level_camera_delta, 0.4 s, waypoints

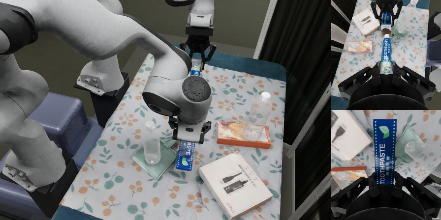R 81 765 606, 2 94 35, -99 -4 15, 51. L 116 666 834, -4 93 -36, -99 1 13, 33. Camera 903, 0 74 68, 100 0 0

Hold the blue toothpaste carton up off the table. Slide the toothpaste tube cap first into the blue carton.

R499496501500498500499 L500500501498499500467
